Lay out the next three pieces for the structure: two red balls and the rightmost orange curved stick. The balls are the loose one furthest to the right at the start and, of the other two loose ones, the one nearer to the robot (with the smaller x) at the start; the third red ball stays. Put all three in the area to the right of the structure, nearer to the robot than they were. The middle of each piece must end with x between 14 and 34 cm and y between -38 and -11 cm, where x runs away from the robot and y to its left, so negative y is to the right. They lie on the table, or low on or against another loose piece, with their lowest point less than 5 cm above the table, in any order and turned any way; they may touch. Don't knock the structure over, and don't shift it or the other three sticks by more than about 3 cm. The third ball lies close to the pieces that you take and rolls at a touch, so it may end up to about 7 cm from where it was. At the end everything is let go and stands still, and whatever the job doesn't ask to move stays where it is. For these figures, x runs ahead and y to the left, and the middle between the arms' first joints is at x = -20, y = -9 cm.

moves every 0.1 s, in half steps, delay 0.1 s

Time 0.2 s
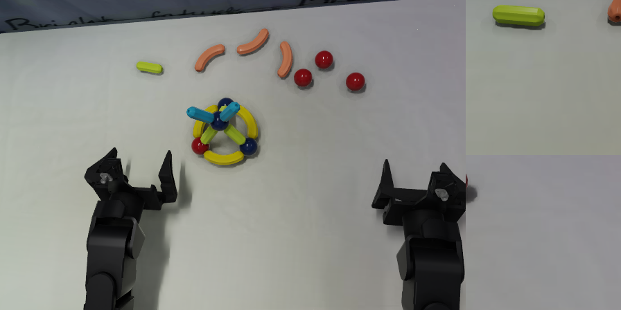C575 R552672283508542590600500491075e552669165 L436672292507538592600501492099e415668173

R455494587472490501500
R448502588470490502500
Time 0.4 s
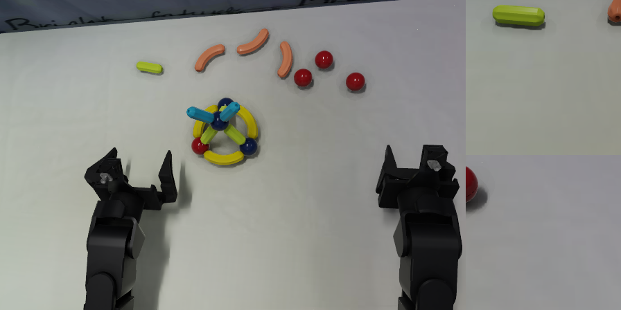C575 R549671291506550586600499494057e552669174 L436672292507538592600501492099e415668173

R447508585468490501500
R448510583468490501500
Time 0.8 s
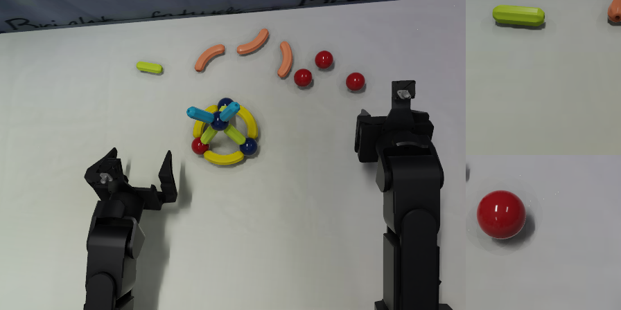C575 R540671307500568573600499500058e550665198 L436672292507538592600501492099e415668173

R466512548479494501500
R478514520488496501500
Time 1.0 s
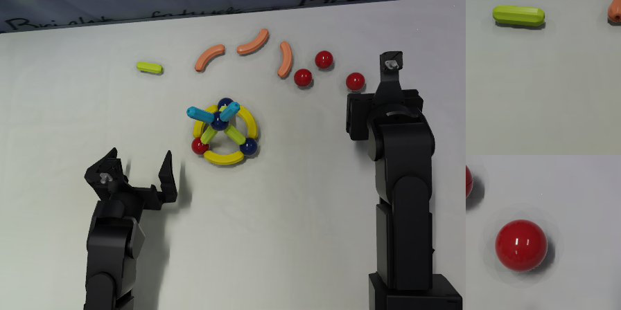C575 R537670313499574568600500502058e549661207 L436672292507538592600501492099e415668173

R486514506e502494510
R489510499e501498503
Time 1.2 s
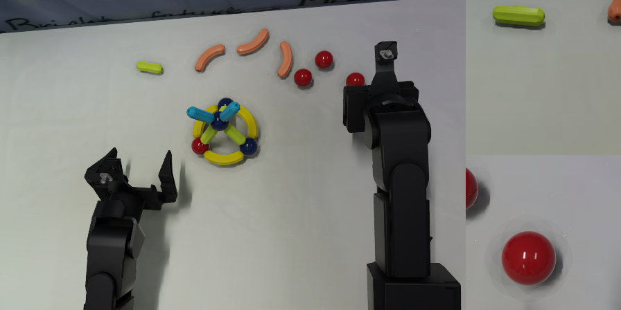C575 R536671315498575566600500503058e549660210 L436672292507538592600501492099e415668173

R492508498
R501508498
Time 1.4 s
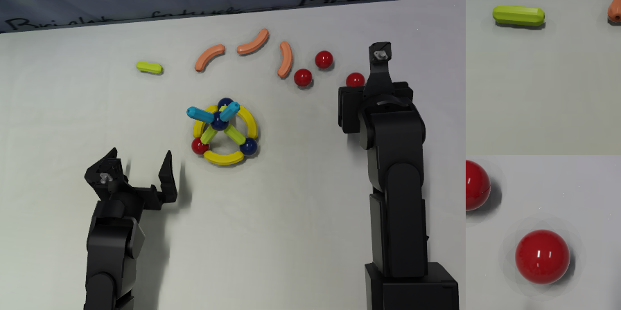C575 R535671315497575566600500504058e549660210 L436672292507538592600501492099e415668173

R501508498
R498506499
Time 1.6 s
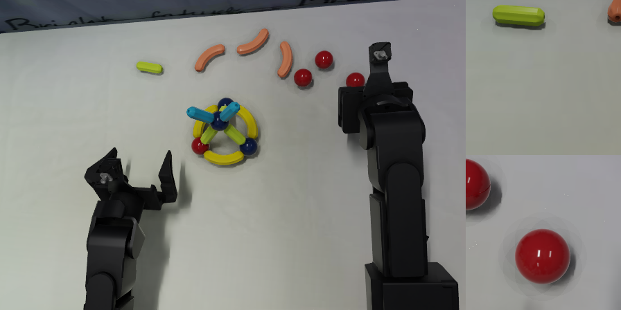C575 R535672315497576565600500504058e549660210 L436672292507538592600501492099e415668173

hold
hold
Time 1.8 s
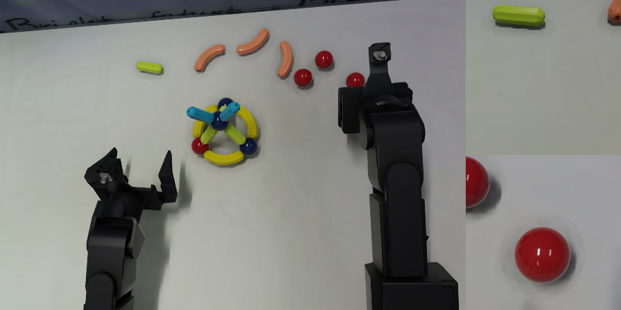C575 R535672315497576565600500504058e549660210 L436672292507538592600501492099e415668173

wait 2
R500522518
R499538533
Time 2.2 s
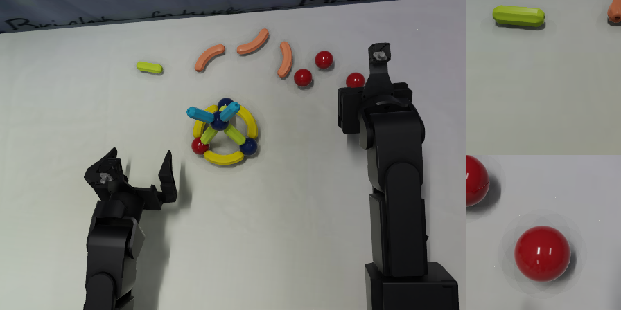C575 R535673315497576565600500504058e549660210 L436672292507538592600501492099e415668173

R498544535
R496522525
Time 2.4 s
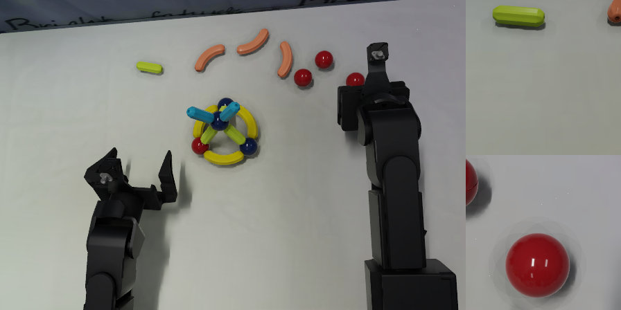C575 R535678318498576565600500504058e549659211 L436672292507538592600501492099e415668173

R494516520
R492514520
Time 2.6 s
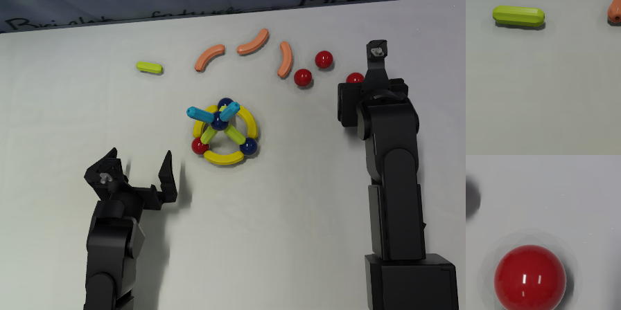C575 R536680320498577564600500503058e549658213 L436672292507538592600501492099e415668173

R492514520
R491510518e507488517
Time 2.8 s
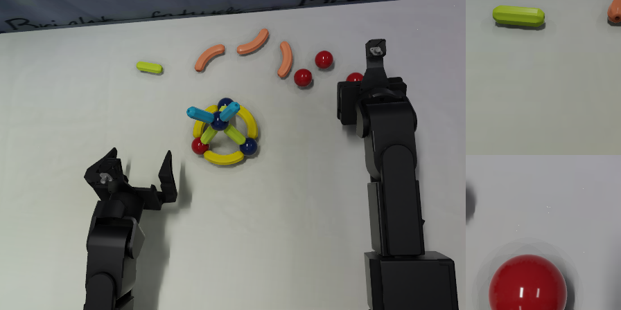C575 R536682322498577564600500503058e549658214 L436672292507538592600501492099e415668173

R492508516e510488516
R493506514
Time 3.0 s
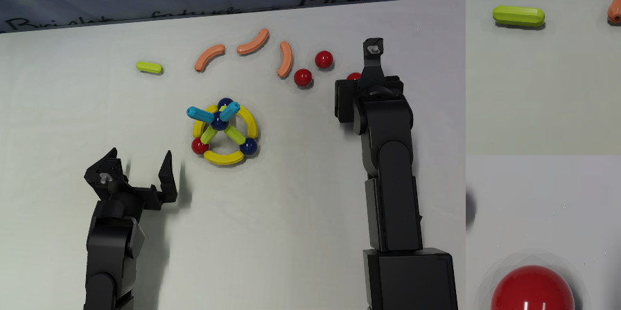C575 R534684323497577564600501503058e549657216 L436672292507538592600501492099e415668173

R504506513
R504506513
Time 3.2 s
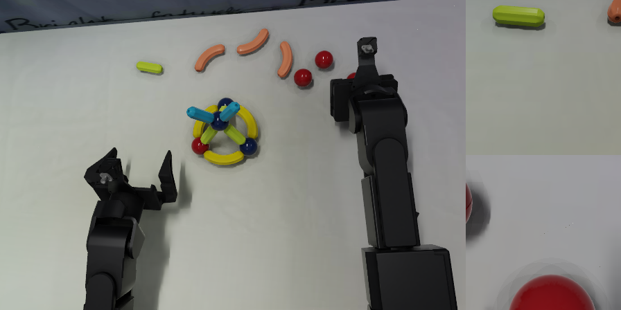C575 R533685324497577564600500504058e549656217 L436672292507538592600501492099e415668173

R503504513
R502500510
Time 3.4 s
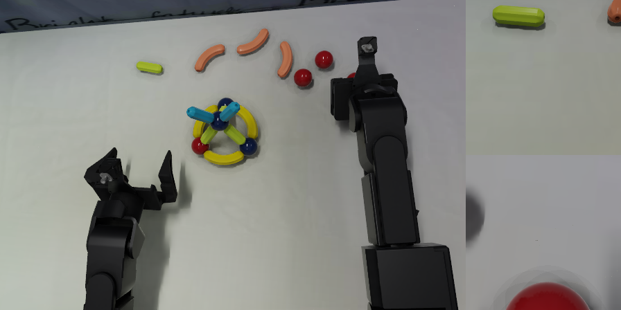C575 R534686325497577564600500504058e549656217 L436672292507538592600501492099e415668173

R501496507
R500492504
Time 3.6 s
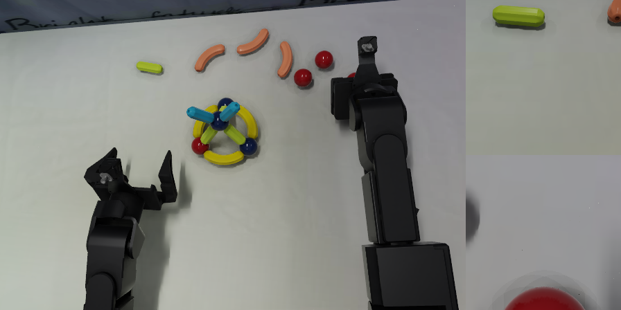C575 R534687325498577564600500504058e549656218 L436672292507538592600501492099e415668173

R500492504
R500492504
R502492505
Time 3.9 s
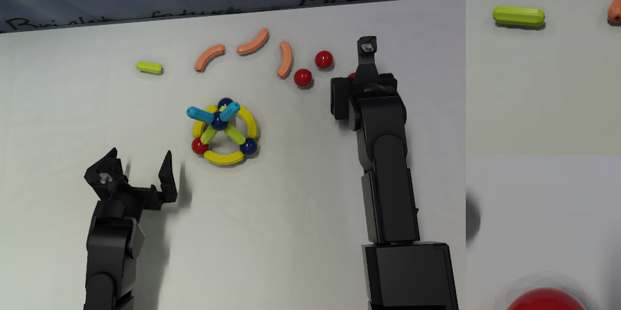C575 R534687325497577564600500504058e549655218 L436672292507538592600501492099e415668173

R503494504
R504498502
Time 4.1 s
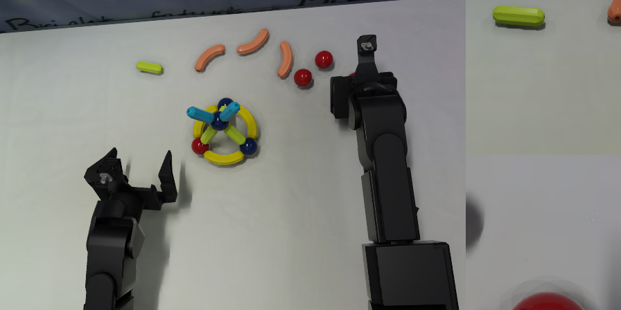C575 R534686326497577564600500504058e549655218 L436672292507538592600501492099e415668173

hold
hold
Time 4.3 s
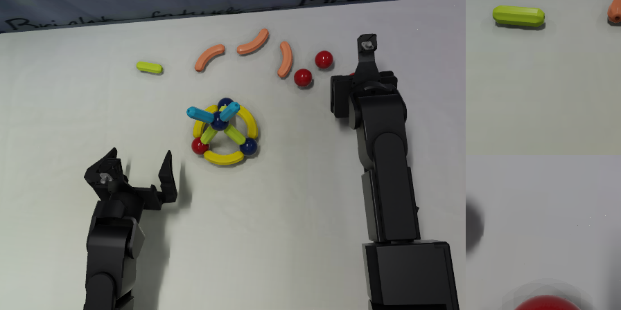C575 R534686326497577564600500504058e549655218 L436672292507538592600501492099e415668173

hold
R500500500500500500462
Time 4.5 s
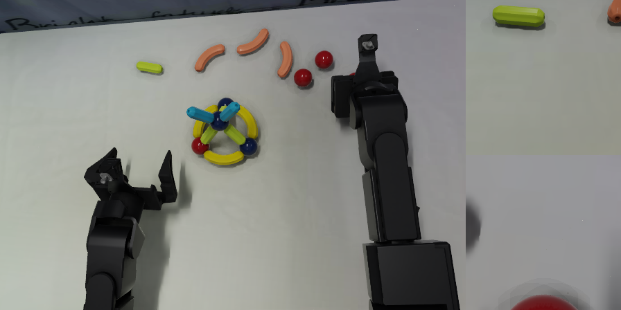C575 R534686326497577564600500504058e550655218 L436672292507538592600501492099e415668173

R500500500500500500462
R500500500500500500476
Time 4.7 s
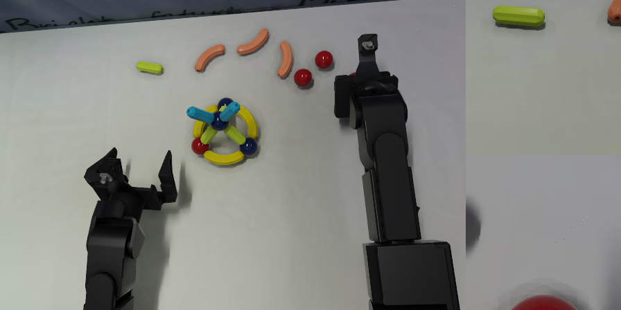C575 R534686326497577564600500504039e550655218 L436672292507538592600501492099e415668173

R500500500500500500488
R500500500500500500488
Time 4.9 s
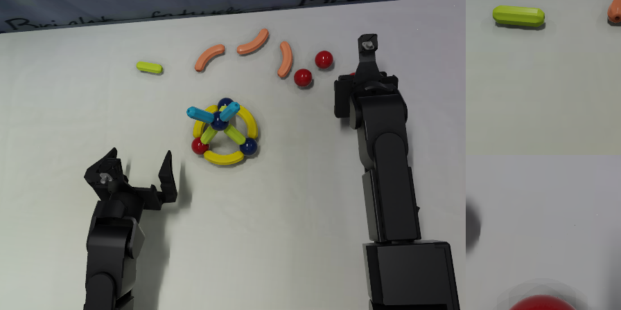C575 R534686326497577564600500504034e550655218 L436672292507538592600501492099e415668173

R500500500500500500488
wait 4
R500476496
R503454490
R511448470507502499490
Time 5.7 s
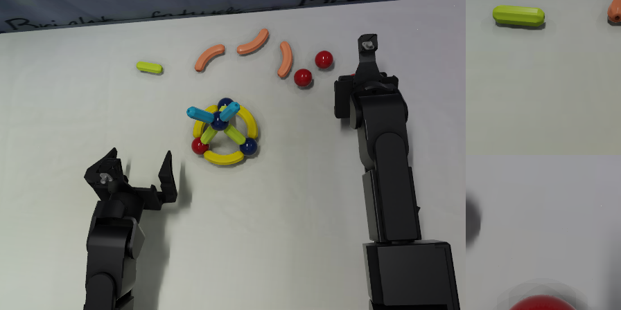C575 R534685325497578563600500504034e550655218 L436672292507538592600501492099e415668173

R520458445509506500490
R521480434506506501490
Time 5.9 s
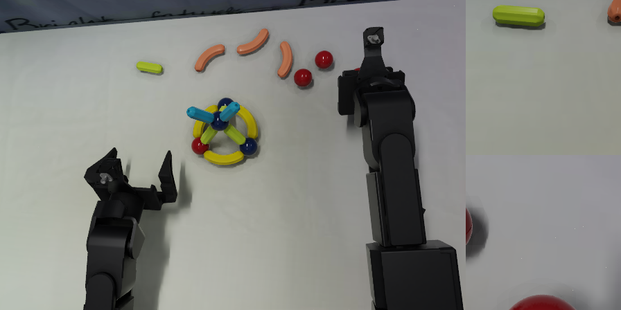C575 R535678323498576565600500503034e551656216 L436672292507538592600501492099e415668173

R521498430504506500490
R526490432507506499490
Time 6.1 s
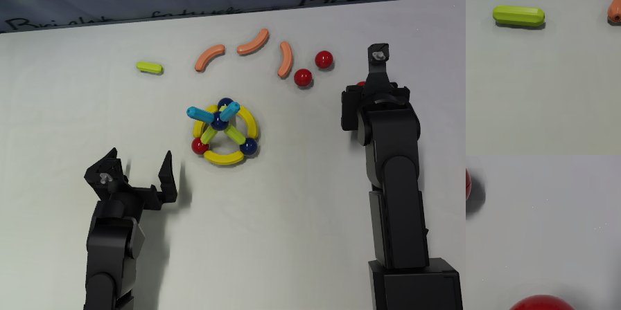C575 R536678316499576565600500502034e552659210 L436672292507538592600501492099e415668173

R529488432507506499490
R531498428507508499490
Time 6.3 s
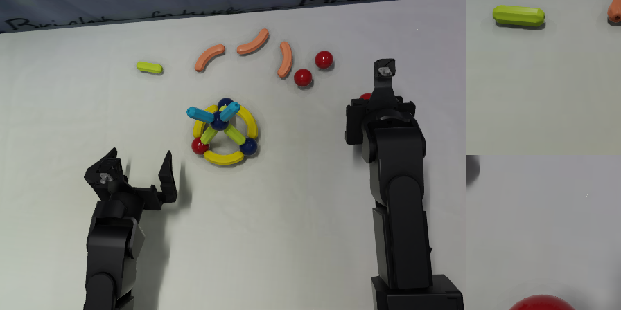C575 R538677310499574567600500501034e552662204 L436672292507538592600501492099e415668173

R527500431507508499490
R524500436504508500490
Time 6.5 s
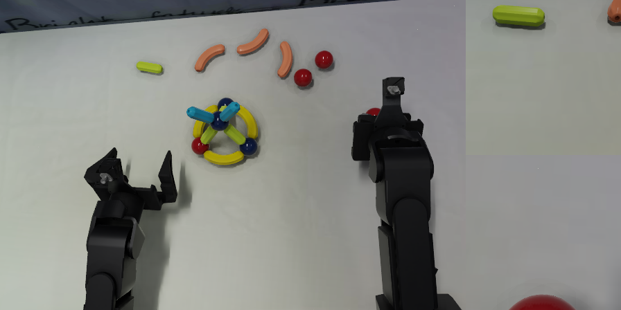C575 R540678304501574568600500499034e553664197 L436672292507538592600501492099e415668173

R521498455504506500490
R516504473
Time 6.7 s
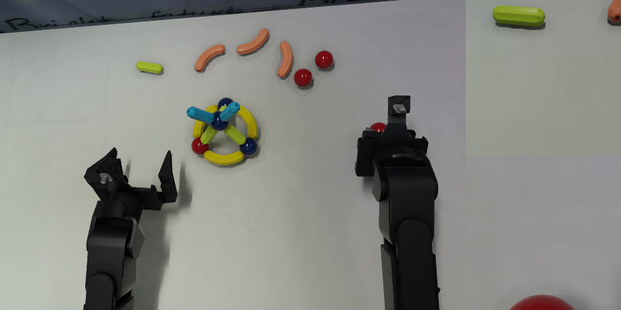C575 R542679298501573568600501497034e554666191 L436672292507538592600501492099e415668173

R515516481
R513524480
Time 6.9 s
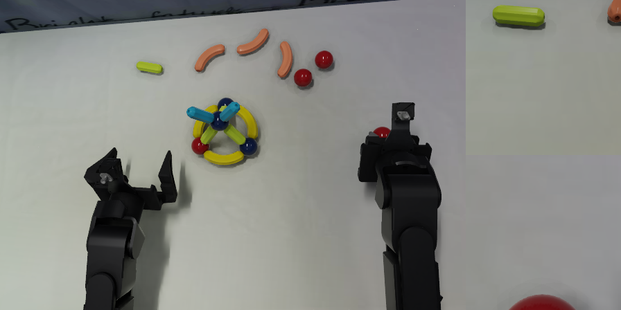C575 R543679297502572569600501496034e554666189 L436672292507538592600501492099e415668173

R511524479
R509522482
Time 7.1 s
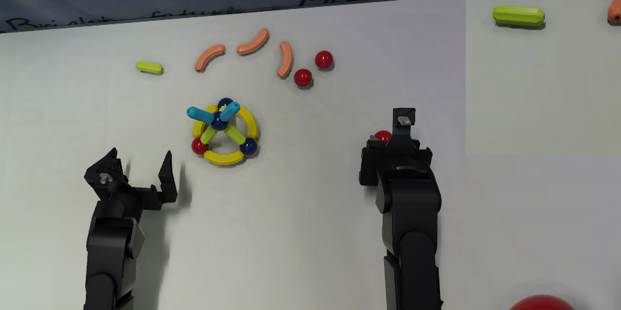C575 R543681295502572570600500496034e554667187 L436672292507538592600501492099e415668173

R508520484498504499490
R508520484
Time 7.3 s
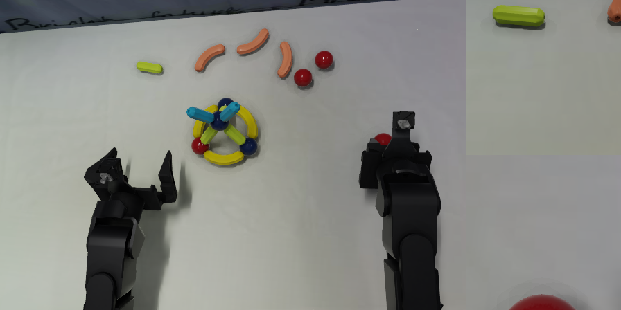C575 R543682295503571570600500496034e554667186 L436672292507538592600501492099e415668173

R508522484
R509524482
